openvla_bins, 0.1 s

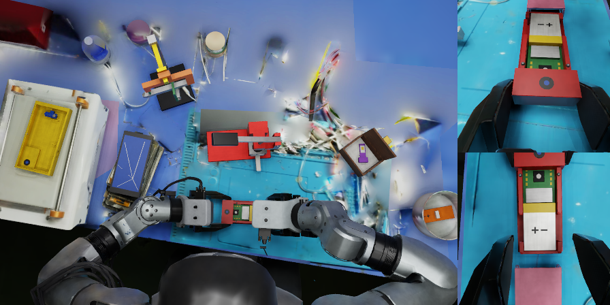R 83 125 811, -46 10 88, 7 -99 15, 47. L -6 127 851, 89 9 44, -4 99 -11, 50. Camera 873, 1 -14 -99

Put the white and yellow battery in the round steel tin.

127 128 128 128 129 128 144 128 128 128 128 128 128 107
